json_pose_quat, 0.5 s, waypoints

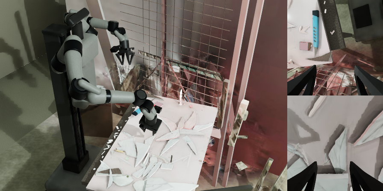R 448 -166 71, -14 19 -97, 99 -5 -15, 47. L 166 214 230, 22 -37 -90, -92 23 -31, 56. Camera 883 -1453 1231, -28 78 -56, 94 34 0
{"right": {"position": [0.448, -0.166, 0.071], "rotation": [0.117, -0.723, -0.681, -0.016], "gripper": 0.047}, "left": {"position": [0.166, 0.214, 0.230], "rotation": [0.023, 0.583, -0.783, 0.217], "gripper": 0.056}}

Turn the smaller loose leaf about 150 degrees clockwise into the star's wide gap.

{"right": {"position": [0.447, -0.169, 0.056], "rotation": [0.113, -0.720, -0.685, -0.014], "gripper": 0.049}, "left": {"position": [0.259, 0.175, 0.197], "rotation": [0.110, 0.688, -0.702, 0.148], "gripper": 0.057}}
